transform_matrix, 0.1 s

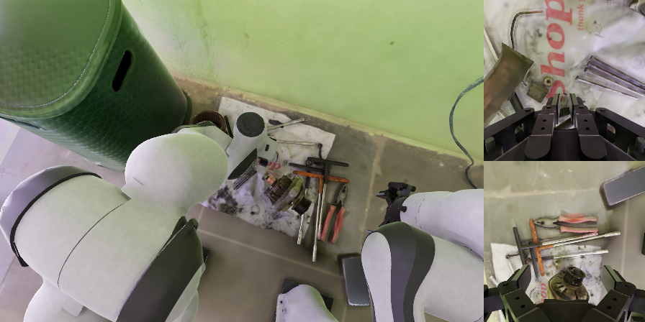R 335 -228 335, 3 0 -100, -100 0 -3, 85. L 432 133 57, 0 1 -100, -100 3 0, 13. Camera 231 80 921, 20 7 -98, 34 -94 0
right matrix: 0.005 -1.000 0.030 0.335 -1.000 -0.005 -0.005 -0.228 0.005 -0.030 -1.000 0.335; gripper: 0.085
left matrix: -0.029 -1.000 0.002 0.432 -1.000 0.029 0.006 0.133 -0.006 -0.002 -1.000 0.057; gripper: 0.013

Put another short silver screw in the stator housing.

left matrix: -0.018 -1.000 -0.001 0.431 -1.000 0.018 -0.004 0.132 0.004 0.001 -1.000 0.044; gripper: 0.014
